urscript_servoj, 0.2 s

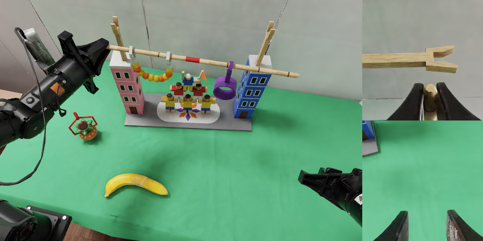R joints -5 43 -43 -1 55 1, 215 -330 257, 62 -5 -78, -10 -99 -1, 30. L joints -13 70 -35 13 -32 -101, 378 194 345, 94 -34 0, 0 0 100, 10. Camera 10 -66 724, 49 11 -86, 21 -98 0
servoj([-0.0823, 0.7431, -0.7524, -0.0180, 0.9537, 0.0192]) # right
rq_move(179) # right
servoj([-0.2194, 1.2246, -0.6083, 0.2287, -0.5609, -1.7703]) # left
rq_move(230) # left

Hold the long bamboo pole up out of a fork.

rq_move(178) # right
servoj([-0.2155, 1.2394, -0.5993, 0.2395, -0.5839, -1.7771]) # left
rq_move(255) # left
